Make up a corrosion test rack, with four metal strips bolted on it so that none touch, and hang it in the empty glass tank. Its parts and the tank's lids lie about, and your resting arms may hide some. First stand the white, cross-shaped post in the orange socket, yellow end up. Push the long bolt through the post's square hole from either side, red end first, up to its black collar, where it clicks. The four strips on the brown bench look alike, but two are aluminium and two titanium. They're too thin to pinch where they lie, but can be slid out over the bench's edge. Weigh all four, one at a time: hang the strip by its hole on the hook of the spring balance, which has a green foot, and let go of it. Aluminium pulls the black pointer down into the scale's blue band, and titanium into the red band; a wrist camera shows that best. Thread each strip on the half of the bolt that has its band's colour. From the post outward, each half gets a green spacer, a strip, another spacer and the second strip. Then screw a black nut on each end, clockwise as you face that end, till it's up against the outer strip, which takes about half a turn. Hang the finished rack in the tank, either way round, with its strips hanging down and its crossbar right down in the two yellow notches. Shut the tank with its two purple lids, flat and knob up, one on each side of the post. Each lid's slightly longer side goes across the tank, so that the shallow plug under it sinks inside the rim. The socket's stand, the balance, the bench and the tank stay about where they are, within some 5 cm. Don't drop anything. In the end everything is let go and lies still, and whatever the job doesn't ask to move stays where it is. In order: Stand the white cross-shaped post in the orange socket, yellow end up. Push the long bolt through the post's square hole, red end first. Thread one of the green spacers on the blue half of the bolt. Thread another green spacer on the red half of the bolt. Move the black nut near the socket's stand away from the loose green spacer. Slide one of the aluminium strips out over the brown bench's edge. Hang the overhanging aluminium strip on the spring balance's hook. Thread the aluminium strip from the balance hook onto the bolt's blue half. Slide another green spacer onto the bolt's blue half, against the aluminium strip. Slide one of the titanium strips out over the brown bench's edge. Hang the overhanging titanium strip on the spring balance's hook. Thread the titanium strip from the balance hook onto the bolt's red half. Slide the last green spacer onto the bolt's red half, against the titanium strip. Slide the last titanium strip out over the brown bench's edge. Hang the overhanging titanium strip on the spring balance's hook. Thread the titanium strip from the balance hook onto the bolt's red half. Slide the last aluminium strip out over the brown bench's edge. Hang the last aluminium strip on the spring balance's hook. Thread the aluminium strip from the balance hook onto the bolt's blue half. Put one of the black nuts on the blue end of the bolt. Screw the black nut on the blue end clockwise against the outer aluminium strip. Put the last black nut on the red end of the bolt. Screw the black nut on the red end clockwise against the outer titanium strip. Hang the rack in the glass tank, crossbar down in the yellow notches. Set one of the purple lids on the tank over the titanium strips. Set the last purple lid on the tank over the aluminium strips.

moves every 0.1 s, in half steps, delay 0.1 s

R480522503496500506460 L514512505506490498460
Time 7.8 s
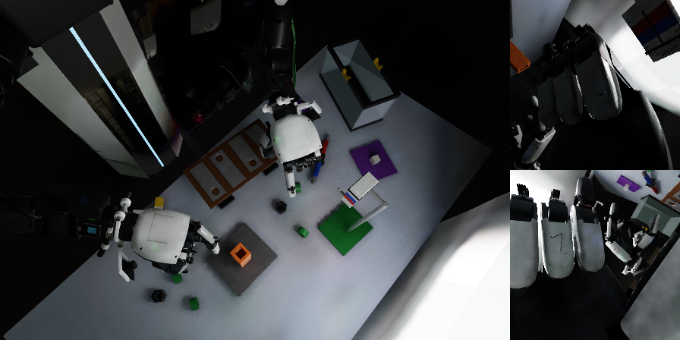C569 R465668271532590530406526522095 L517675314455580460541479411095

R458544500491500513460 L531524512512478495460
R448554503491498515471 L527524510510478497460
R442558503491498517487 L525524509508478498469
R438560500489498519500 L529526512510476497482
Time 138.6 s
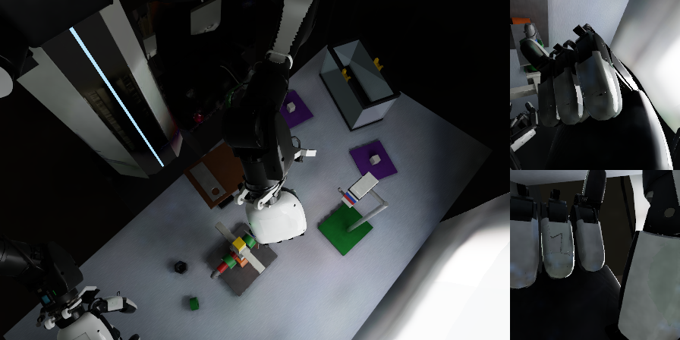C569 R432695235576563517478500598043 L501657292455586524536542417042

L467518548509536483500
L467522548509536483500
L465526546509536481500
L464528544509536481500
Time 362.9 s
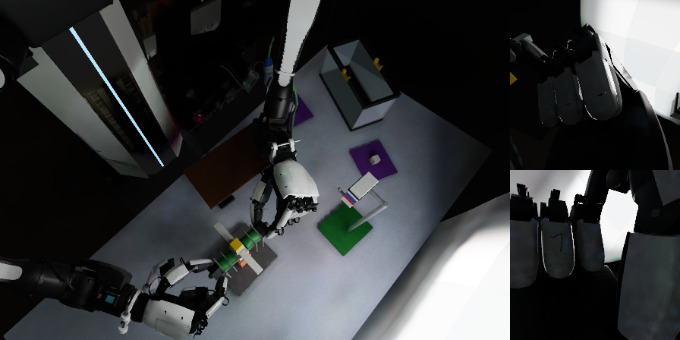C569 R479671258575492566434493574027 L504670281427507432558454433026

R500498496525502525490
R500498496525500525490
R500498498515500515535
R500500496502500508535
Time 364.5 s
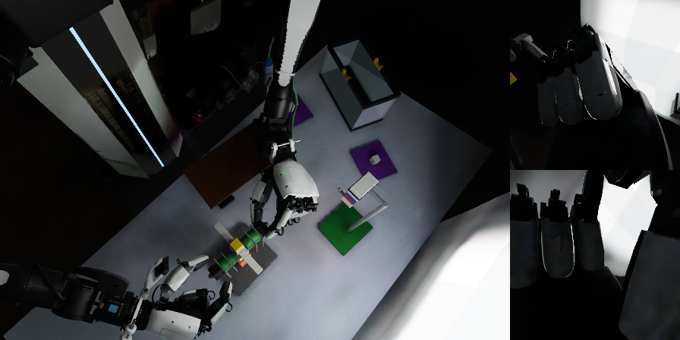C569 R479670257575494565435478573051 L504670281427507432558454433026

R496508508464500468500
R497512512464498466500
R499512512464498464500
R499516510458498462500
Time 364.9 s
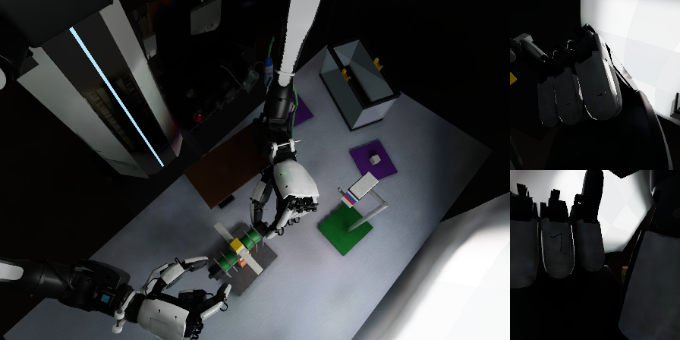C569 R479669257574493567435519574051 L504670281427507432558454433026

R498514508456498460500
R501514510477498475500
R501516510496498492500
R500510508
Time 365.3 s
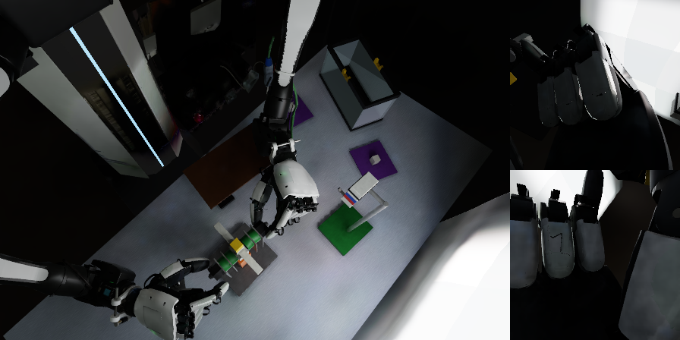C569 R479670257573494568440544567051 L504670281427507432558454433026

R500504504
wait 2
R502500502
R506500506
R504500506500500500476
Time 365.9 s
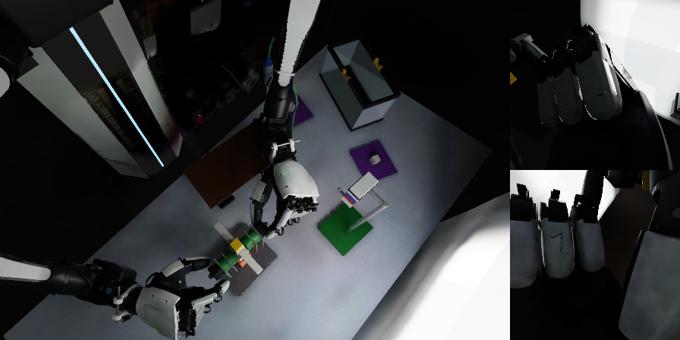C569 R479671258573494568440544567052 L504670281427507432558454433026

R502500504500500500476
R502500502500500500484
R502500502500500500494
hold
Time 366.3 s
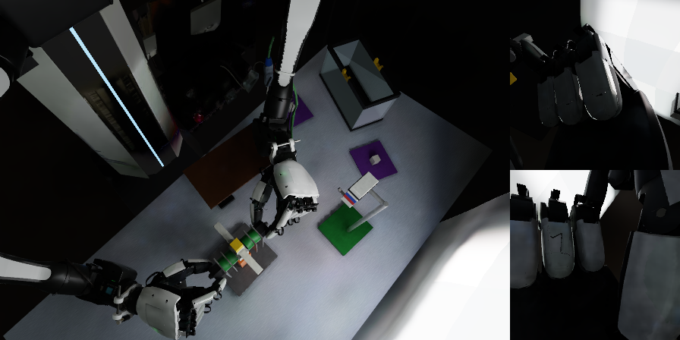C569 R479671258573494568440544567033 L504670281427507432558454433026

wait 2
R502498502502500500484
R500500500500500500484
R500500500500500500490
R500500500500500500491
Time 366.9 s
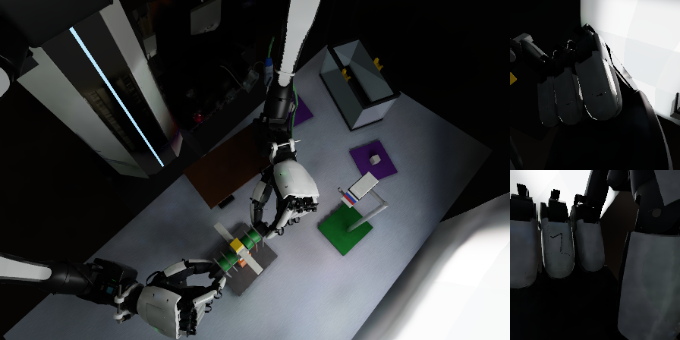C569 R479671258573494568440544567028 L504670281427507432558454433026

R500500500500500500491
R500500498511500509490
R498500498523500519490
R500500500500500500490
R500500500500500500490
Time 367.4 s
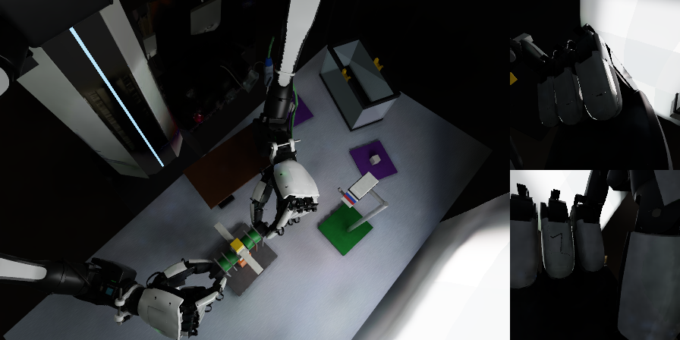C569 R479671258573494568438537569028 L504670281427507432559454433026

R502500504506500502490
hold
hold
hold
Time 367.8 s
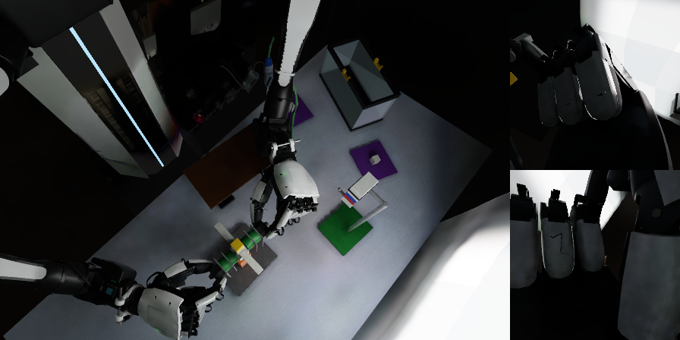C569 R479671258573495568438537569028 L504670281427507432559454433026

hold
R500500500502500500526 L500500500500500500528
R500500500502500500526 L500500500500500500528
R500502500500500500517 L500500500500500502520
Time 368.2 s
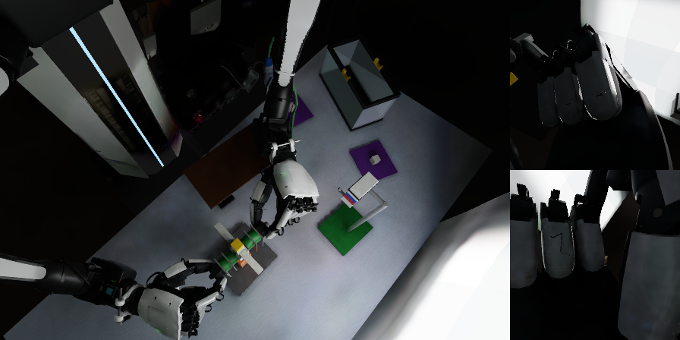C569 R479671258573494568438536570036 L503670281427508432558454432036

R500500500498500500511 L504500500500498502512
R500500500498500500508 L504498502500498500508
R500500500500500498506 L504498502500498500507
R500500498500500498505 L502498500500498500506
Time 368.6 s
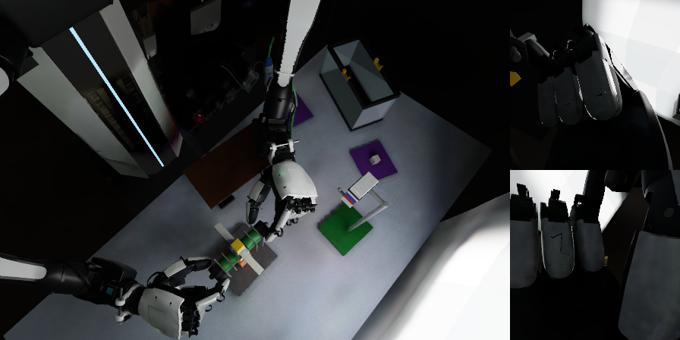C569 R479671258573494568438536570042 L503670281427507432558455432043

R498502500500500500505 L502500500500498500505
R498500500500500500505 L502500500500500500505
R500500498500500500505 L502500500500500500505
L502500500500500500505
R483500483 L521496521500502498494
R464500468 L542492542500502496494
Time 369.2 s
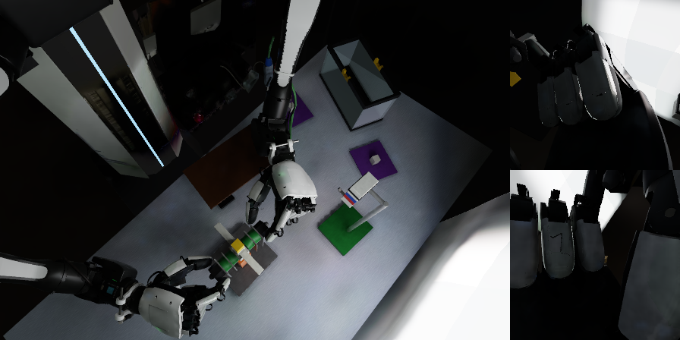C569 R479671258573492568438535570043 L503670281427507432558455432044

R466504468 L548494539500500494500
R458522472495500510500 L525480525499506484500
R449538479497500514500 L499466514499516476500
R451540483499500516500 L492466508501516482500
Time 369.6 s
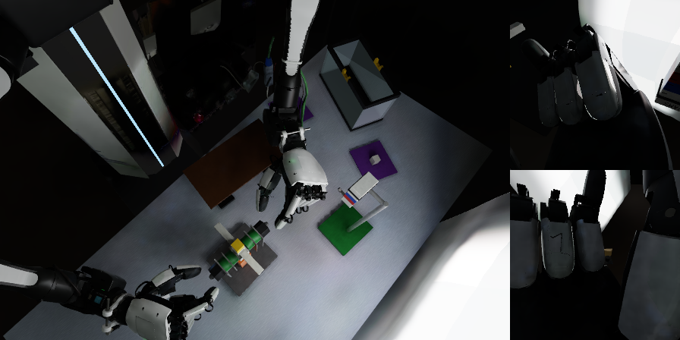C569 R473672254573494569437534570043 L508668287424511436552451430043

R454548495499500518500 L490468503501514482500
R452556503499500520500 L480474499503516480500
R458554506501500518500 L478478499503516482500
R459556510501500520500 L476480499505516482500
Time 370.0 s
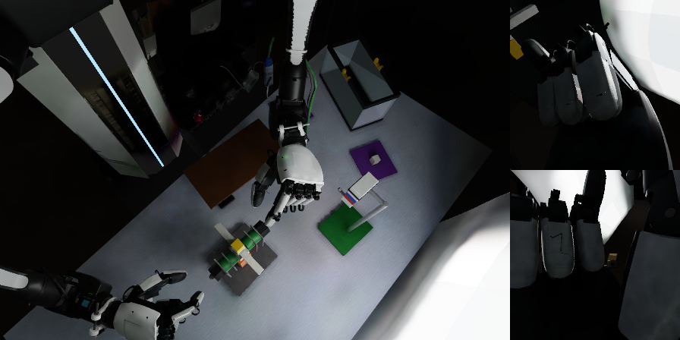C569 R463683253573503568433526570043 L503662287419524446535446424043

R457560512501500522500 L474482499509518479500
R461554514501500520500 L476482499507516484500
R477534511501500512500 L472480498509518481500
R490512505 L464480496513522475500
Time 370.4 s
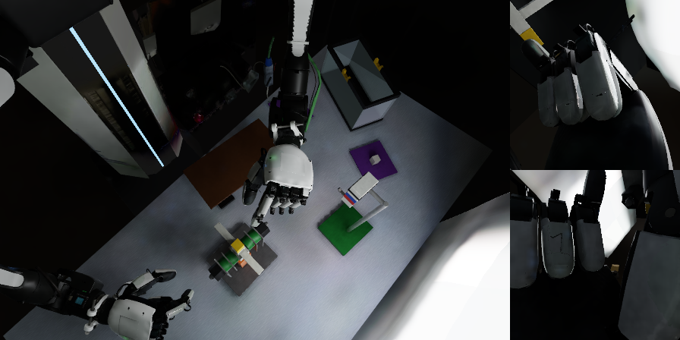C569 R457691254572512569430519569043 L498660287417538459517447417043

L456476493516522473500
L455474491519520475500
L459472482523510477500
L462470474527502474500
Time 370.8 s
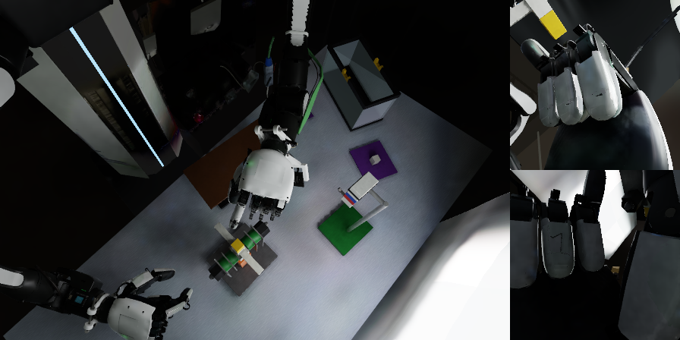C569 R457692254572512569430518569043 L490656286420554475498456410043

L464468472529496478500
L466468470527490478500
L472472472525484477500
L477474475523482479500
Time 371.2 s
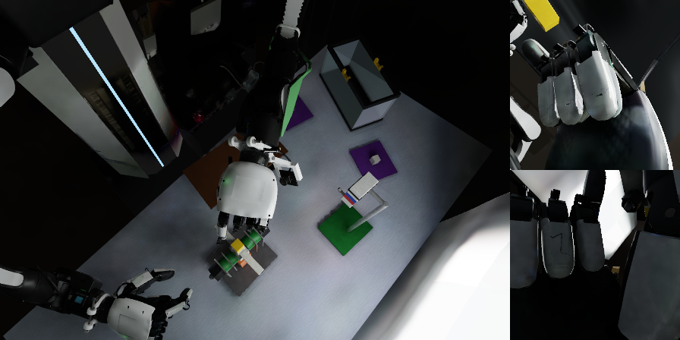C569 R456692254572512569430518570043 L485650280432571483500477403043

L485478477521480475500
L487480479521478477500
L489482483521478477500
L491482484519478477500
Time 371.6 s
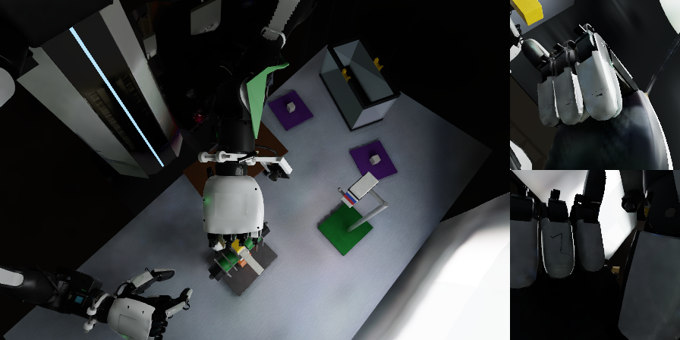C569 R456692254572512569431518570043 L484647277447583485513491401043

L497484486517476477500
L503484486517474475500
L505486490517476475500
L504488492517476475500
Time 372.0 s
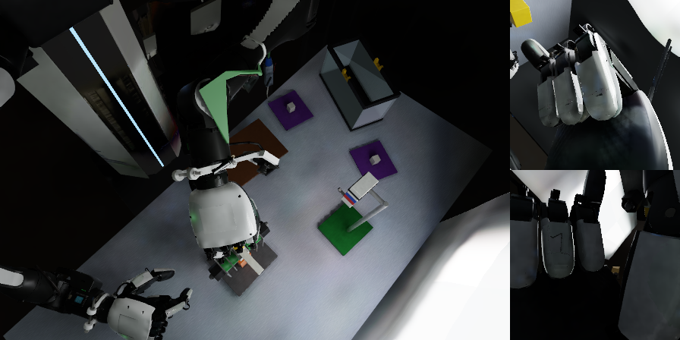C569 R456692254572512569431518570043 L486645275462591487528498404043

L506490494519476475500
L506490496519476475500
L506490496517476475500
L508492496517476475500
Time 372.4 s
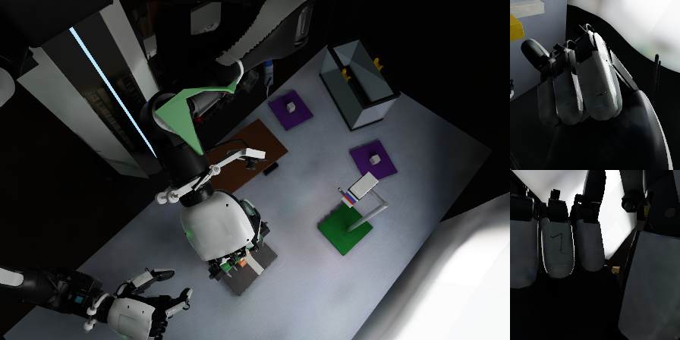C569 R456692254572512569431518570043 L488643275480598494544504410043

L508496496517474475500
L506498496515474475500
L500508494511478481500
L497512490507484486500
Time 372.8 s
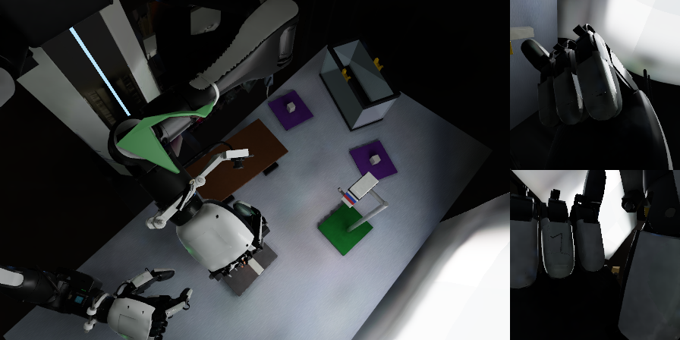C569 R456692254572512569431518570043 L491642275497600501560503420043

L499514490505486488500
L499514490505484488500
L498510494504490494500
L496506496
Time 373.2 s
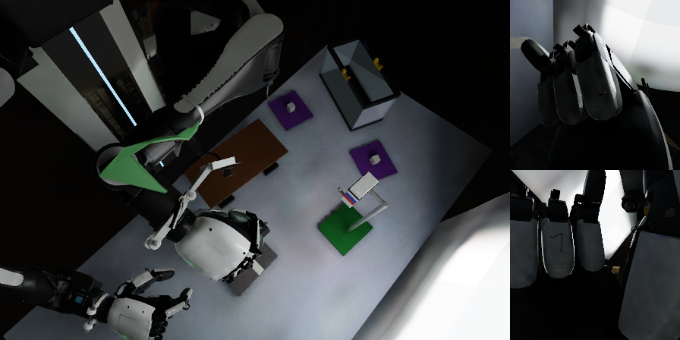C569 R456692254572512569431518570044 L491644273505600505568501426043

hold
hold
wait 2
L499518488
L497530478
